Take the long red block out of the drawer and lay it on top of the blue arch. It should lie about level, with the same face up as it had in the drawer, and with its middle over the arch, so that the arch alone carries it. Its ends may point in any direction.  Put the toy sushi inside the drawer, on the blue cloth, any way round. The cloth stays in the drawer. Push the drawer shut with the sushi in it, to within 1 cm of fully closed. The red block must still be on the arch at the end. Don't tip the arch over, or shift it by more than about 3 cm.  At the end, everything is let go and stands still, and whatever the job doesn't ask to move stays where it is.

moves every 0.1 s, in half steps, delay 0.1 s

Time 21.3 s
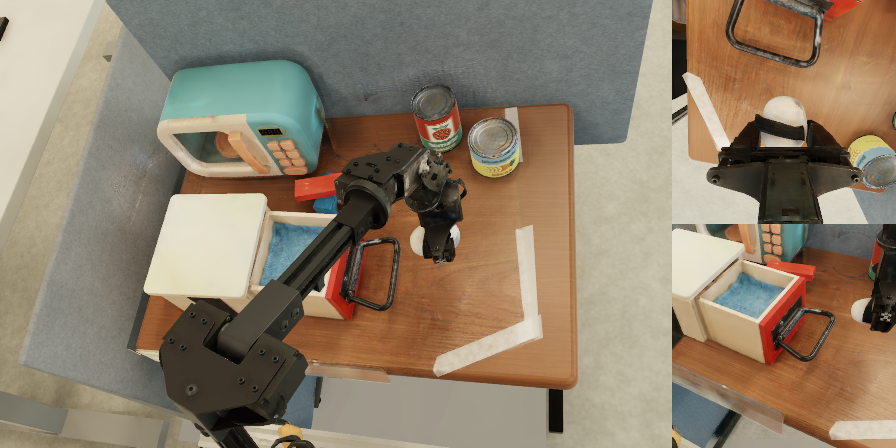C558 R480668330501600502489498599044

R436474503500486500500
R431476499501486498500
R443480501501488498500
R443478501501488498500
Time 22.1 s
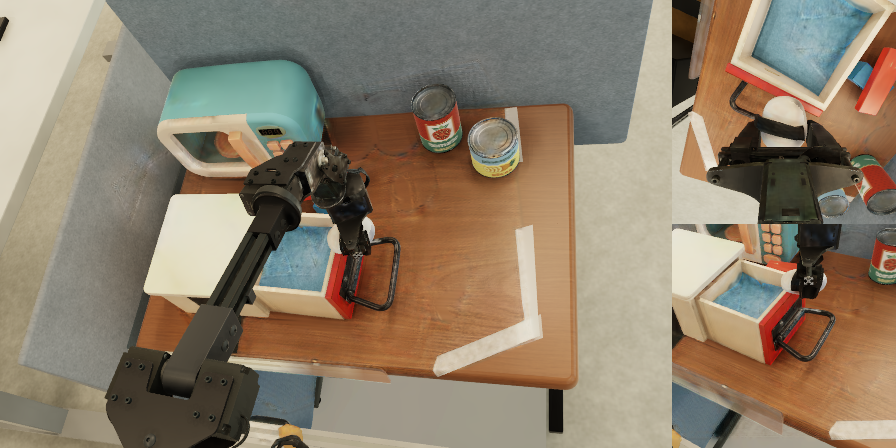C558 R457662332500600503474497597044

R425484499501484498500
R422488501501484498500
R429510501501484498500
R435524501501486498500
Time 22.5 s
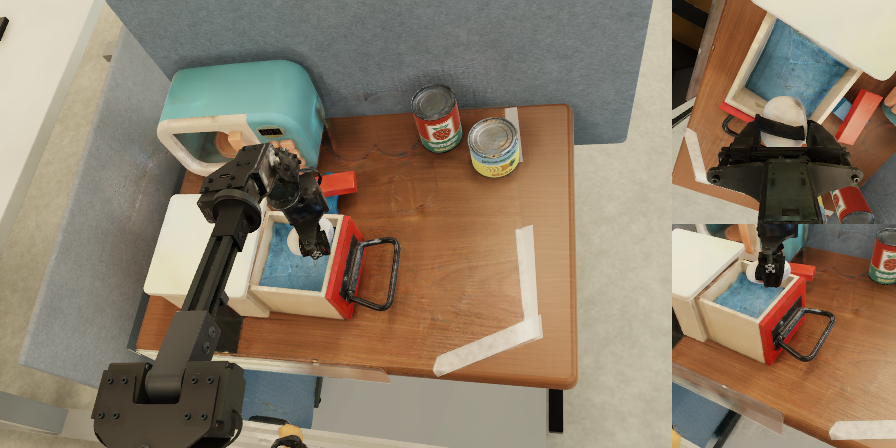C558 R443661333499600503466497594044

R453522502501490498500
R474528502501494498500
R489536501
R494534500
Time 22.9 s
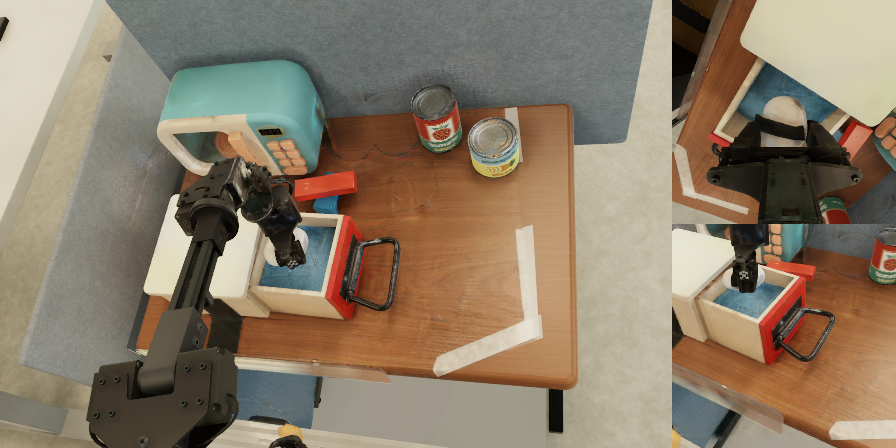C558 R435667333499600502461498592044

R494528500
R496516499
R498512499
R500512500
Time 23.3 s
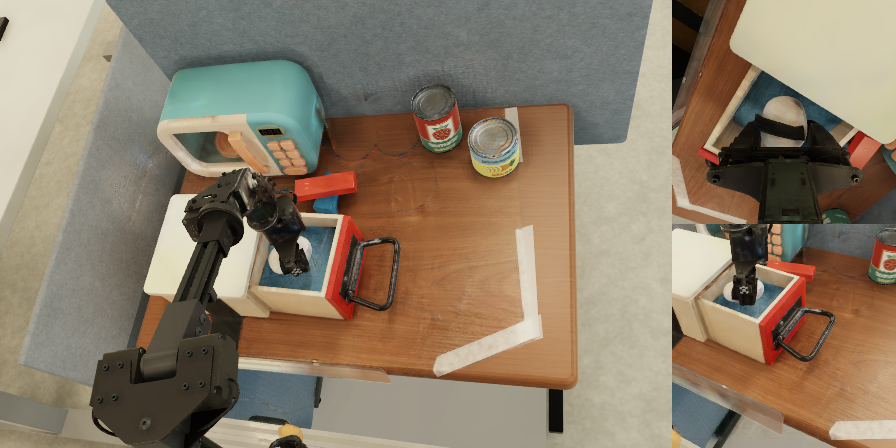C558 R435671332499600501461498592044

R500516500
R498516499
R500514500
R500514500
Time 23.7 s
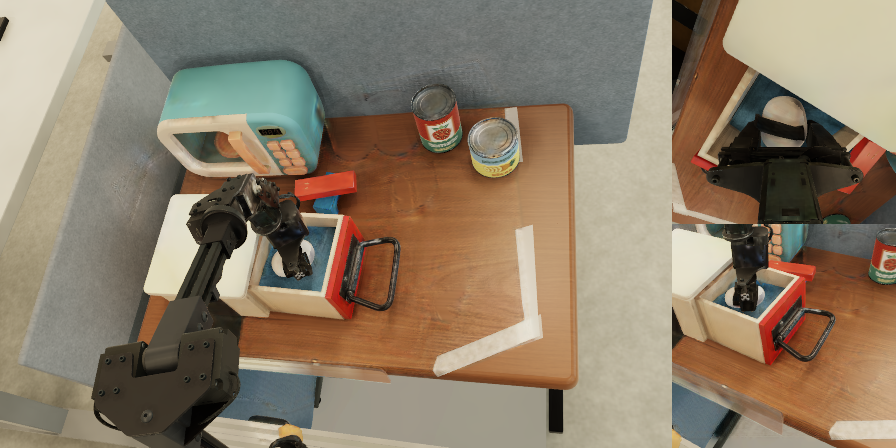C558 R435673332499600501461498592044

R497508501
R500502500
hold
hold
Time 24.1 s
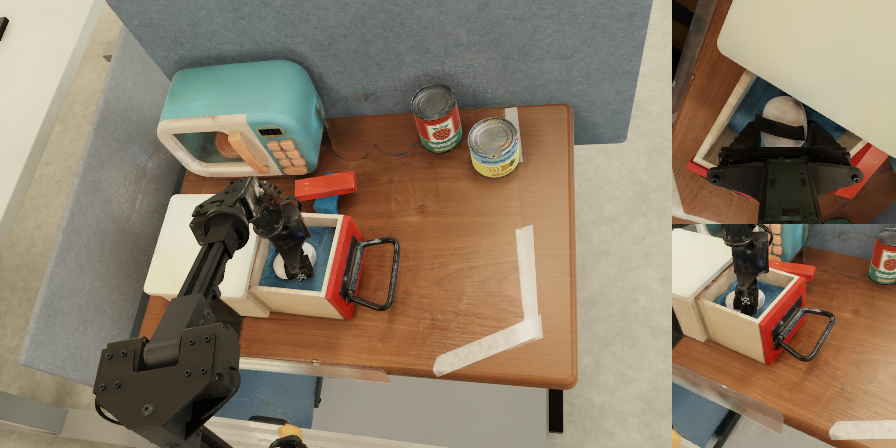C558 R435675332499600501461499592044

R499498502503498499514
hold
hold
hold
hold
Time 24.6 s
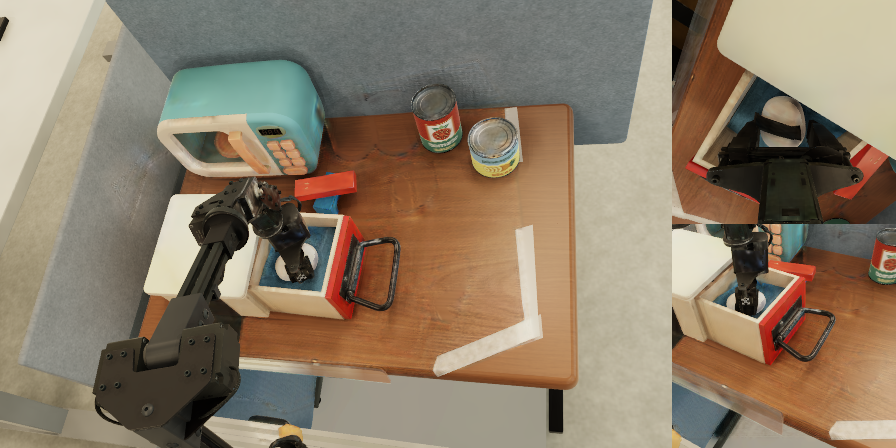C558 R434675332499600501461499592047

hold
R500474500
R499450502
R499436504
R500432506
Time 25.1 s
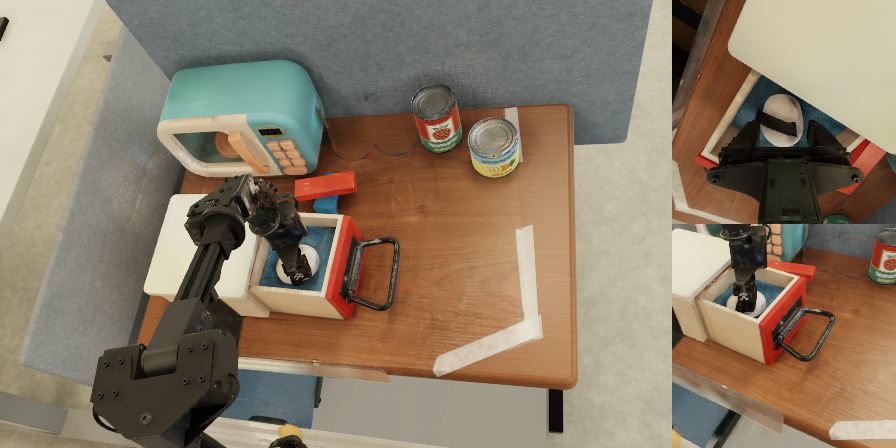C558 R434671332499600501461499592047

R501456504
R499480502
R500492500
R500494500
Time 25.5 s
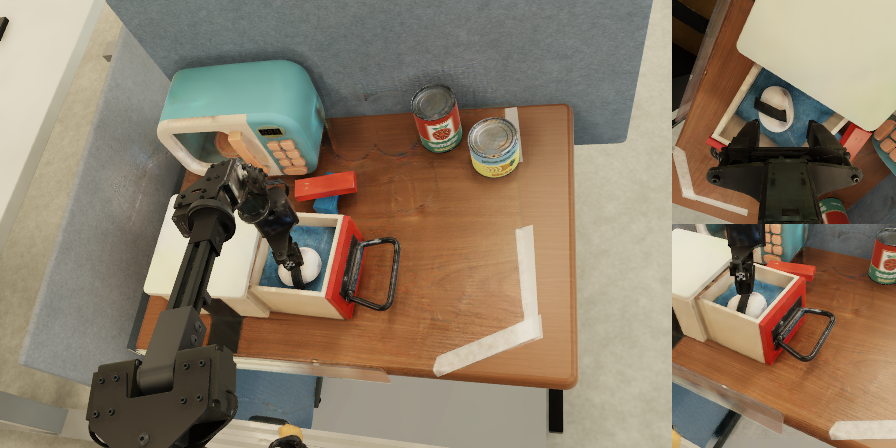C558 R434665333499600502461498592047

R500494500
R500492500
R500494500
R499494502
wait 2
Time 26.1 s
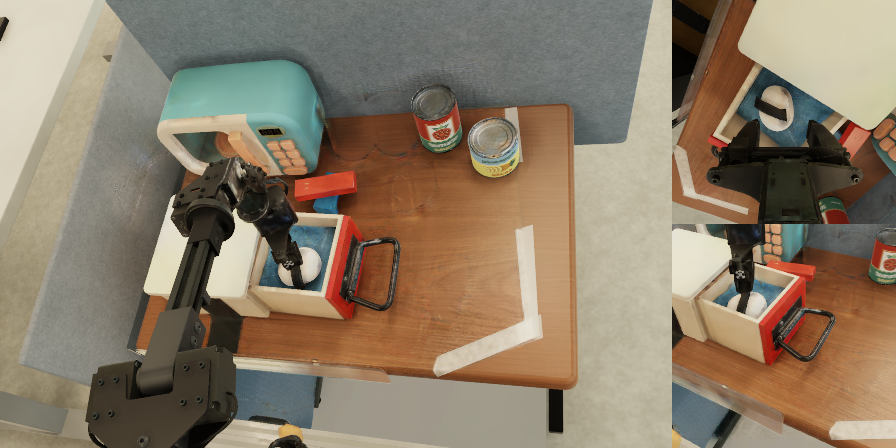C558 R434664333499600502461498592047

hold
hold
R513486498499510510500
R526472496498520520500
R533478494498526527500
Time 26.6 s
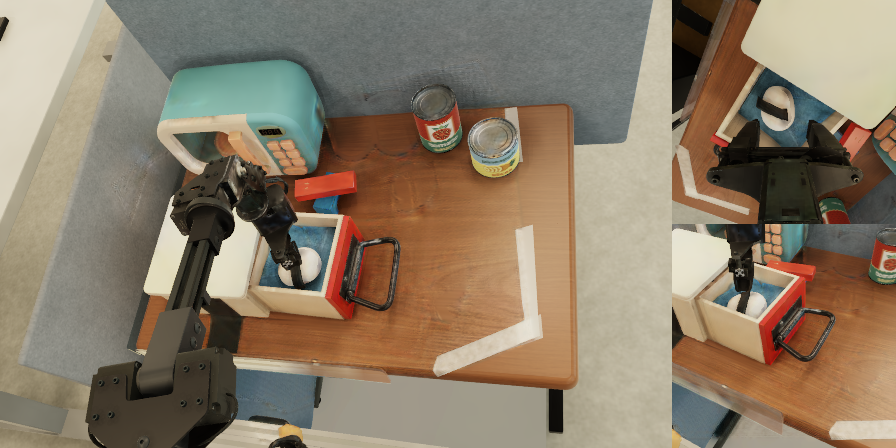C558 R435663332496600501463498593047

R541492490500528527500
R542506488498526527500
R543512488499526525500
R544516487496528526500
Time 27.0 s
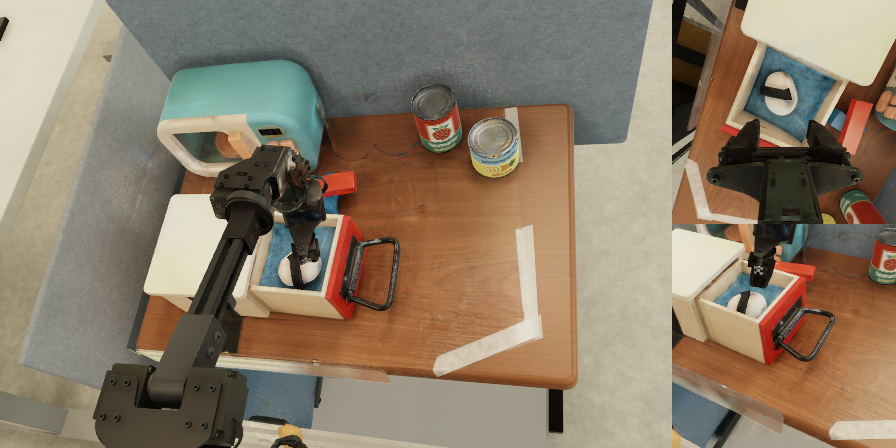C558 R443660331477597505482491598047

R542516486494528527500
R542518486494528527500
R542522488494528527500
R540526487495528530500
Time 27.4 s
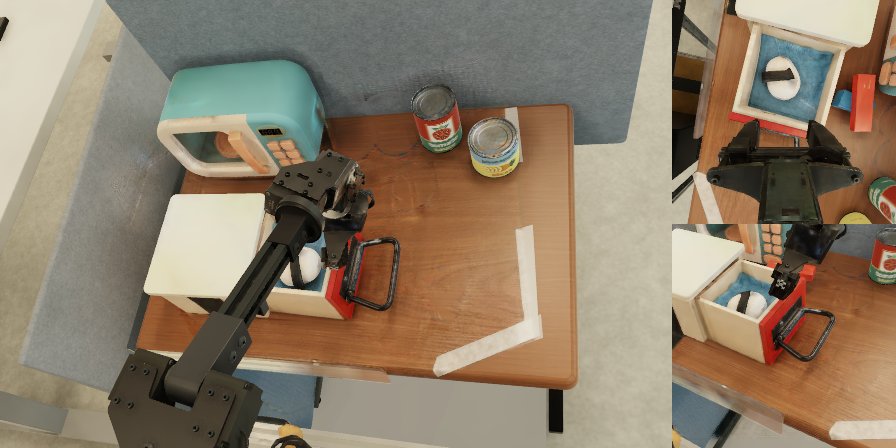C558 R450661330464593509499490600047

R540530487494528532500
R533540489493528529500
R525546493493528529500
R501544498494516519500
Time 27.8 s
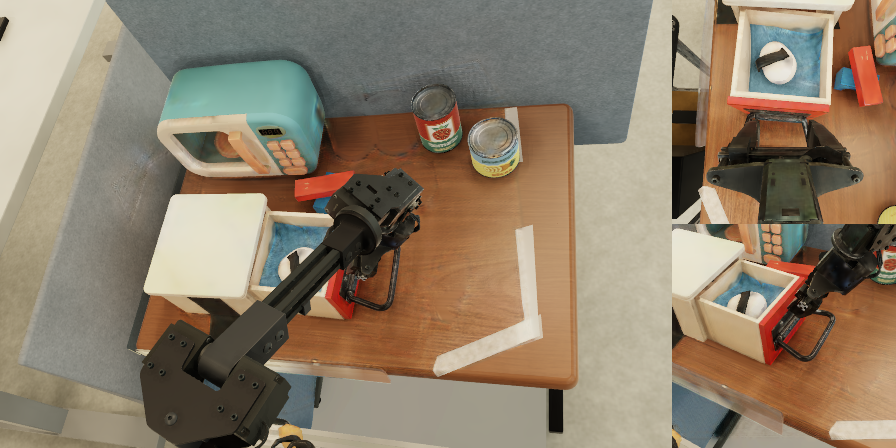C558 R456665329449585514517494598047

R484538503498508508500
R469520505
R464506508
R462504509
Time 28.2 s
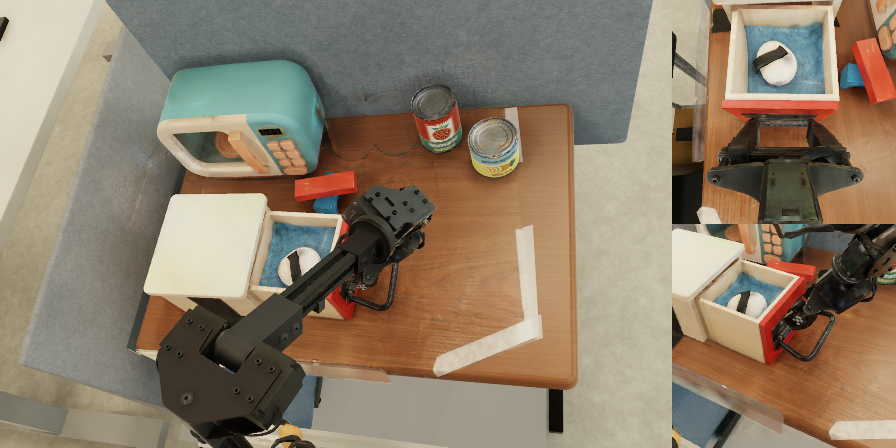C558 R454670329444582514522498598047

R457504510
R444504512
R438504512
R435502513
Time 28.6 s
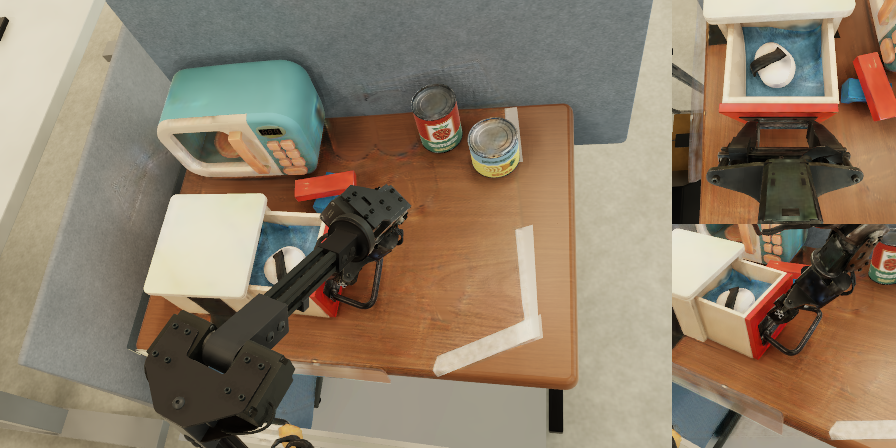C558 R447671331445582515523498597047

R436502511
R438502512
R438502512
R458502508
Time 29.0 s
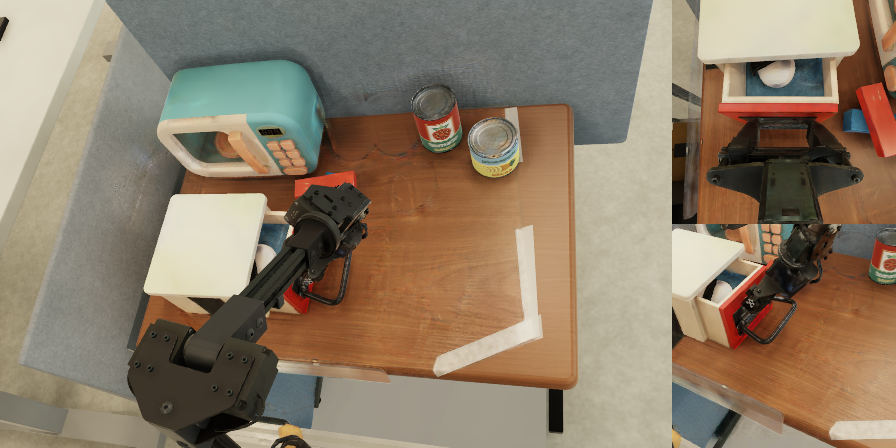C558 R436671333445582514523498597047

R462504507
R462506509
R459506510
R471504506
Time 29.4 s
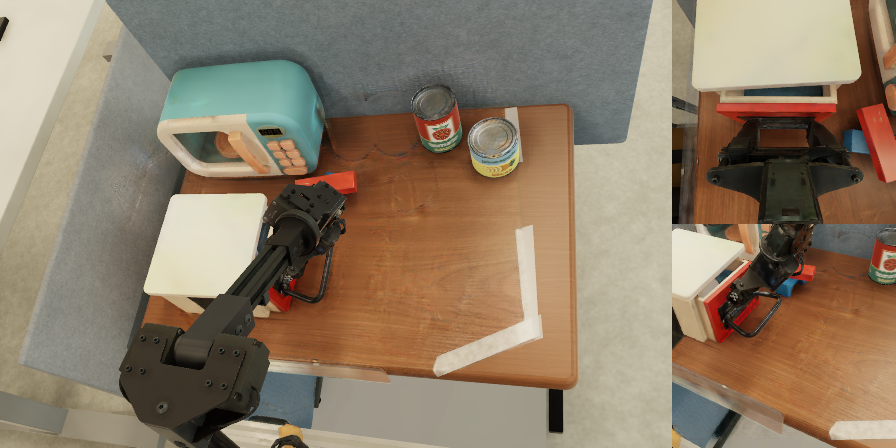C558 R430671335445582515522498597047

R475504505
R477504505
R474504504
R475504505
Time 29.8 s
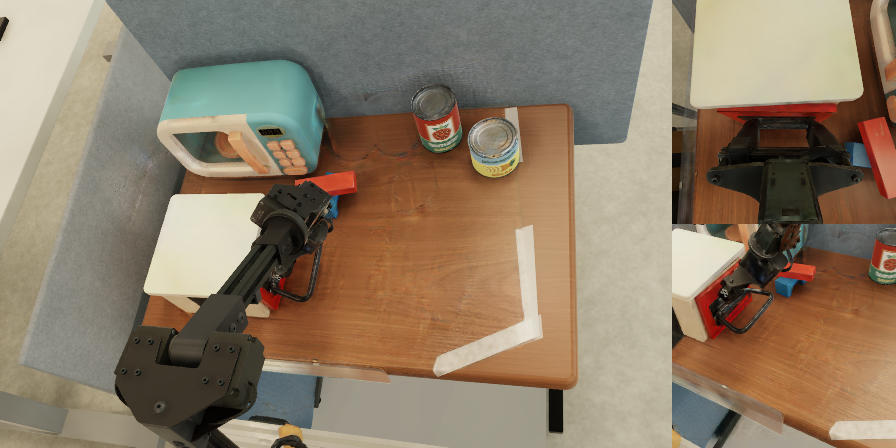C558 R427671336445582515522498597047

R475504505
R476504503
R479506502
R485504502
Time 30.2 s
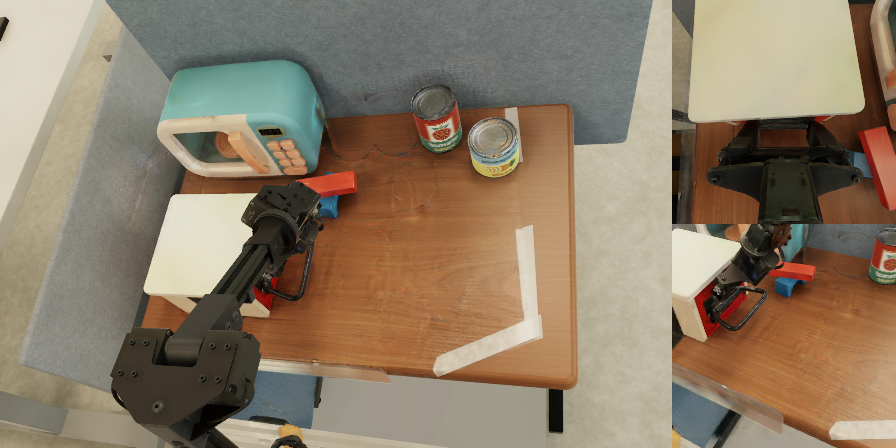C558 R424671336445582515522497597047

R489504501
R489506501
R489506501
R489504501
R491504501
R493502502
R493502502
R509490497
R528478490
R539458489
R543442490
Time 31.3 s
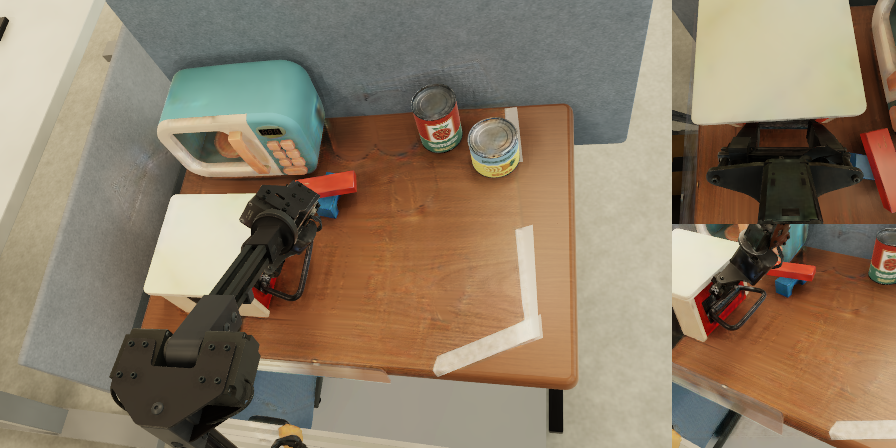C558 R424669335443581514522499598047

R543440497
R534444498
R525468500
R519486500
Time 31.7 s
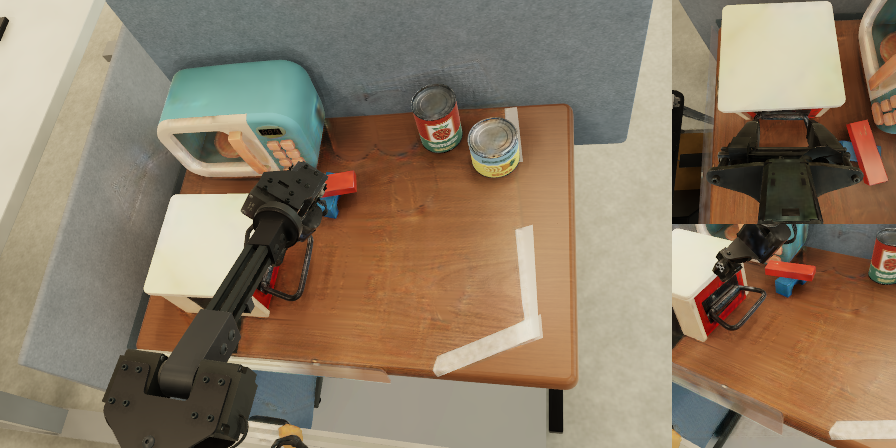C558 R429659335442580515522498598047

R513496498
R513498498
R513498498
R513498498
R509496499
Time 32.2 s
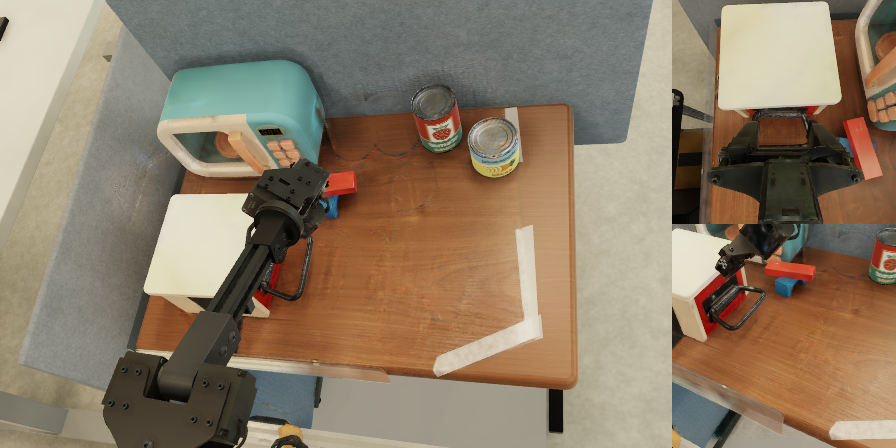C558 R430658335443581515522498597047

R504498499
hold
hold
hold
